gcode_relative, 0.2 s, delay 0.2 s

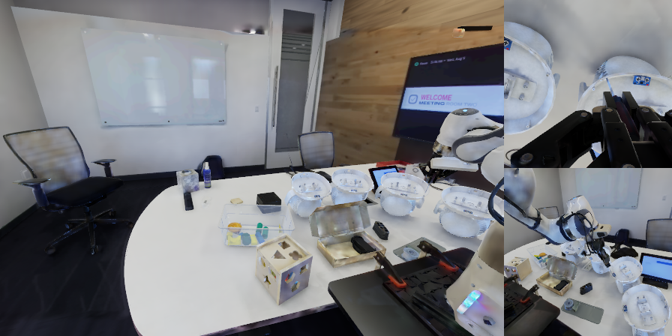R 429 -427 300, 24 -31 -92, 67 74 -8, 14. Camera -150 634 655, 89 -29 -35, -29 -96 3

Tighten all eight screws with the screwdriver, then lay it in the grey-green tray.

G91 G1 X-18.7 Y-11.7 Z0.1 A-0.1 B0.0 C-1.5 S0.0
